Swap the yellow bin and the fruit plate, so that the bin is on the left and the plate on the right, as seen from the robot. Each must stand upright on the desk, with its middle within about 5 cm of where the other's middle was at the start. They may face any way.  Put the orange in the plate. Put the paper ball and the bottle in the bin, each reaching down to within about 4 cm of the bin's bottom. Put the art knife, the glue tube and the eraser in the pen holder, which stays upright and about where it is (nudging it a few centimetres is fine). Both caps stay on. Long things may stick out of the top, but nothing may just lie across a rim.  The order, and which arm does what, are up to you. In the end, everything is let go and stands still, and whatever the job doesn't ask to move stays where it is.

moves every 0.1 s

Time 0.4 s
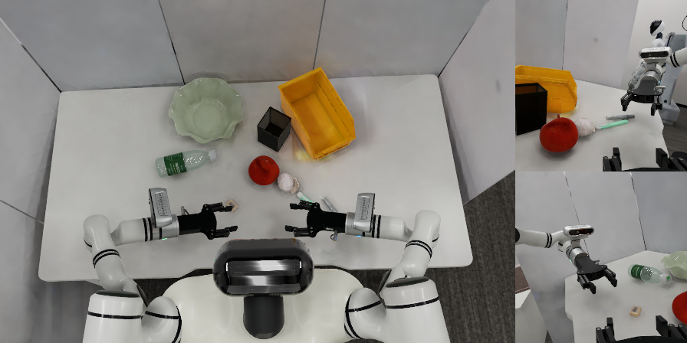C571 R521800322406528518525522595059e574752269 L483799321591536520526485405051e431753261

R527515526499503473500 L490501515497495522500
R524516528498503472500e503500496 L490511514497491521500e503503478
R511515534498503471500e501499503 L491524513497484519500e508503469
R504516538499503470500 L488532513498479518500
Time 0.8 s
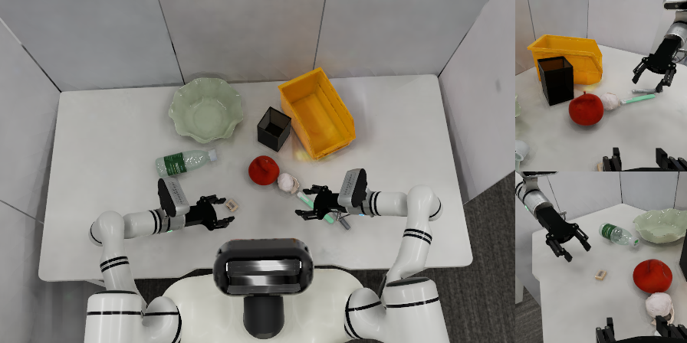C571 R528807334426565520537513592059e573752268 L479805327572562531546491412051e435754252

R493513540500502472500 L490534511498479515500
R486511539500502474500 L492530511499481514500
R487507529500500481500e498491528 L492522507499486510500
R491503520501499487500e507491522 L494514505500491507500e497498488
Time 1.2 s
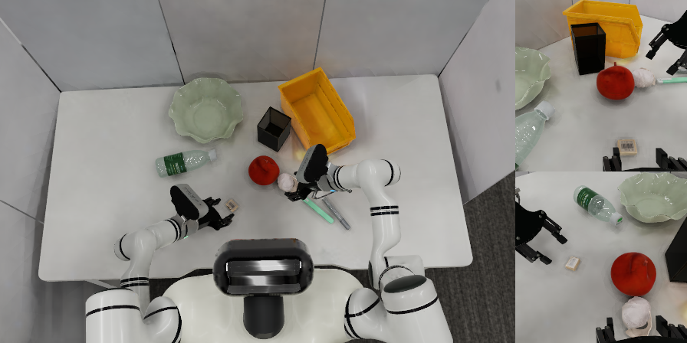C571 R523811347451585520541503591059e569750278 L476816331551573545567498426051e439754241

R503503512501500493500 L496507503500495504500e496499494
R503500506 L497502501
R502500500 L498501500
hold
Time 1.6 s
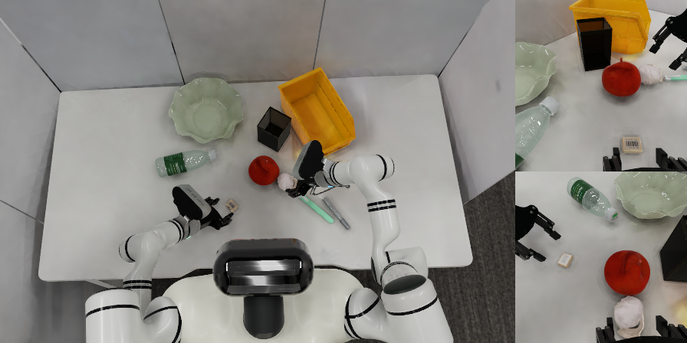C571 R523811349454586521541500591059e570749281 L476817332548574546569500427051e438754240

hold
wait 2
R500502501 L501502501
R499504501500501500500 L502503502
R498505502 L504503503e486499503
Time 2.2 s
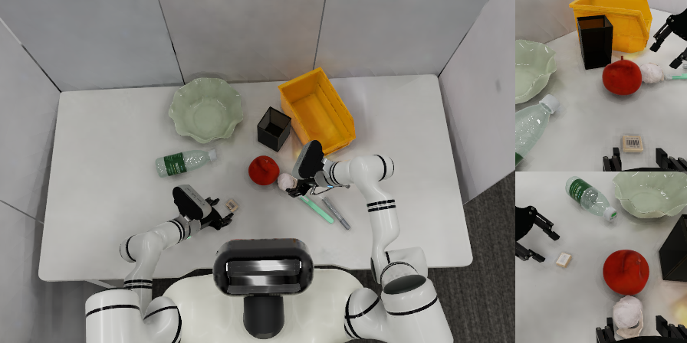C571 R524812349454586521542500591059e570749281 L476818332548574546569500428051e438754241

R497504500e513497501 L504501503e481498503
R498504500500501500500e517496502 L500502503
R502504503 L502503503
R501505503 L505503503e487498506
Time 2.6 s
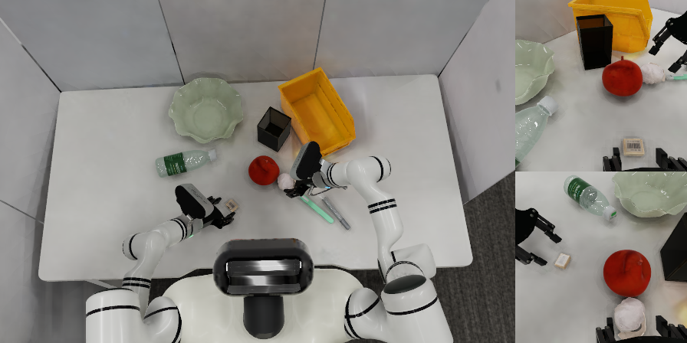C571 R522813350454586522543500590059e574748281 L477819333548575546569500428051e434753242

R499503501 L504502503e481497506
R498503501500501500500e510496503 L500503503
R496504501e512495503 L501503503
R501504504 L504503503
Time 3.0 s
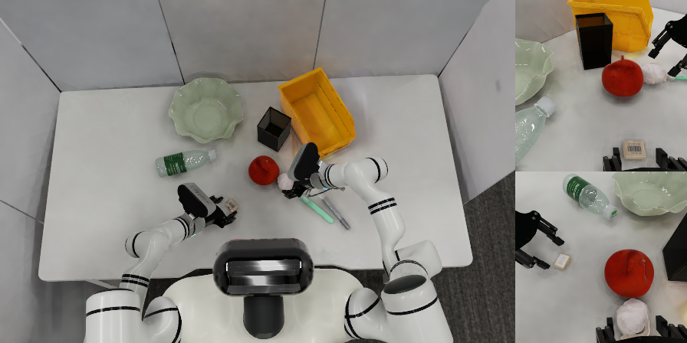C571 R522815350455586522544501590059e576747282 L478821334548575546569500428051e429753244

R501503503 L504502503e484496508
R498503502500501500500 L504502503e480495510
R497504501 L500503504
R496504501e508496503 L502504504
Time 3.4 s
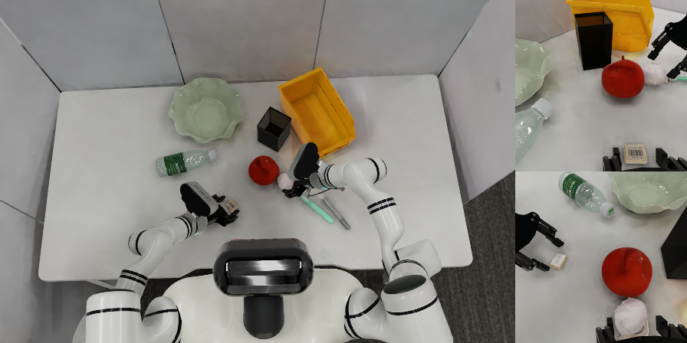C571 R521817350455587522545501589059e576747282 L479822335548575546569500428051e424752246

R497503501e511495504 L503502503
R501502504 L503502503e489497508
R500504503501501499500 L503503503e487496510
R497504502 L501504504
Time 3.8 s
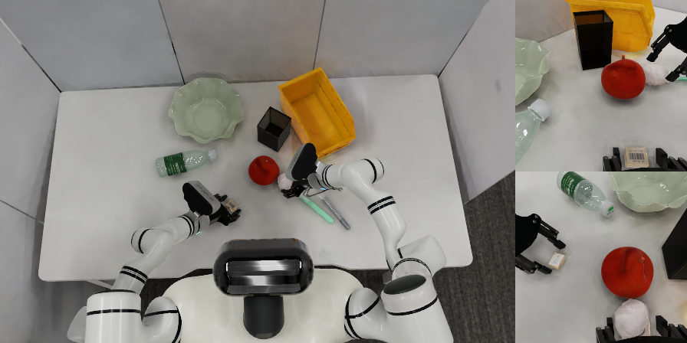C571 R521818351456587523546500589059e578746283 L481823336548574546569500428051e422751249

R496503501e505497503 L502503503
R497504501e506496505 L502501501
R500503504 L501501500e491497505
R499504503 L501502500e490496506
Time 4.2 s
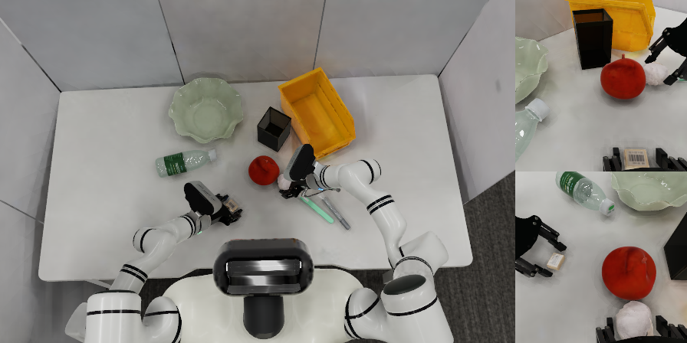C571 R520820351456587523546500589059e579745284 L481824336549574546569500428051e421751250

R497504502 L498502501
R495505502 L500501501
R495505502 L501501501
R495504501e504496505 L501502501
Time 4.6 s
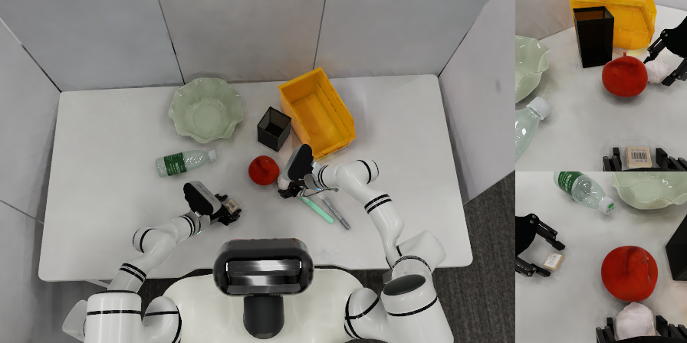C571 R518822351456587522546500589059e578745285 L481825336548575546569500428051e419750251

R496504501e505495506 L501502500e494497505
R499503505 L502501500e493497505
R500502503 L499502501
L499503500
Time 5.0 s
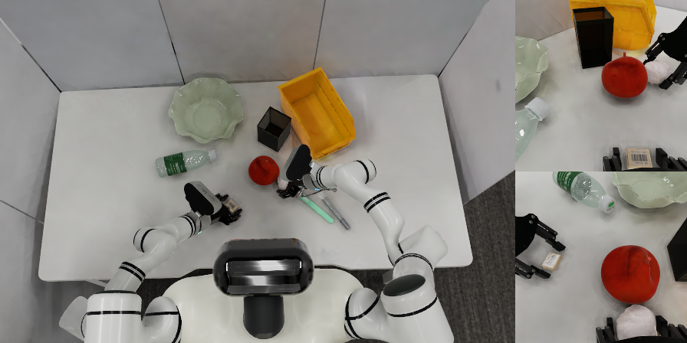C571 R518824352456587523546500589059e579744287 L481825337549574547569500428051e418749252

L499504499
L499505498
R500500500 L500500500500500500500
L500500500
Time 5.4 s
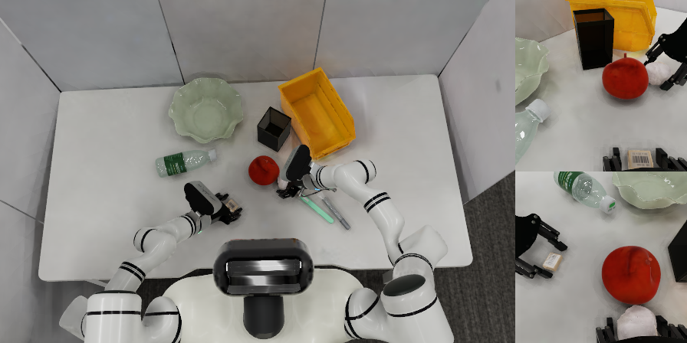C571 R518823352456587523546500589059e579744287 L481825337549574547569501428051e418749252

hold
hold
R501500500500500500460 L500500500500500500460
R501500500500500500460 L500500500500500500460
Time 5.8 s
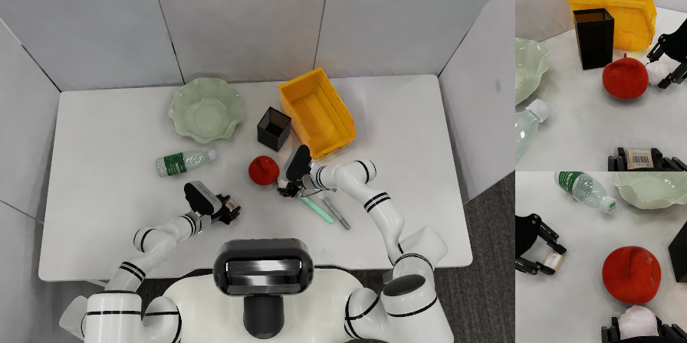C571 R518823352456587523546500589041e579744286 L481825337549574547569501428034e418749252

R501500500500501500460 L500500500500500500462
R501500500500501500465 L500500500500500500471
R501501501500500499465 L500500500500500500471
R500500501500500499465 L500500500500500500471
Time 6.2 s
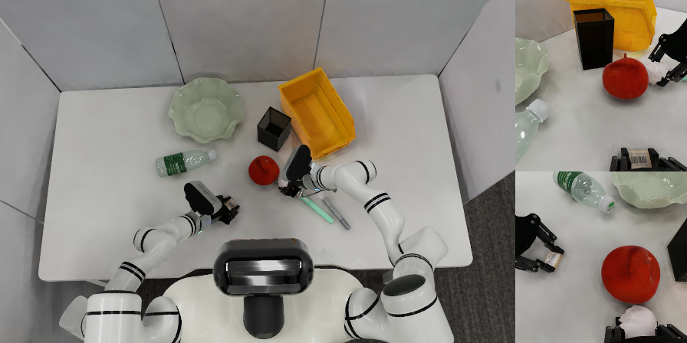C571 R518824352456587523546500589036e579744286 L481825337549574547569501428030e418749252

hold
hold
hold
R500493499 L500493500
R502485498500501500490 L501486501
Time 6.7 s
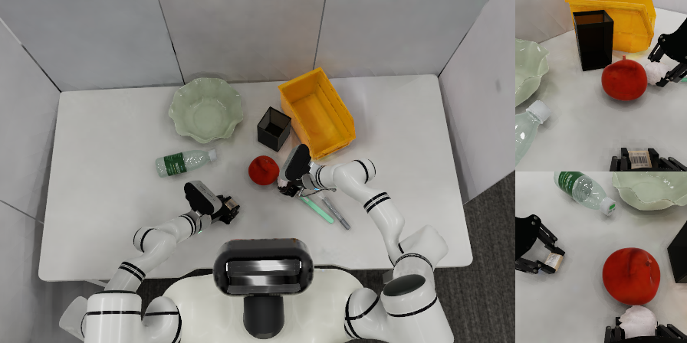C571 R518822352456587523546500589036e579744287 L482824337549574547569500428030e418749252

R517477499501504498490 L505475511500498501490
R531473499502507496490 L509469519499496501490
R547473509504511493490 L521463533500496501490
R558476518504515491490 L526465541499496501490e518500549
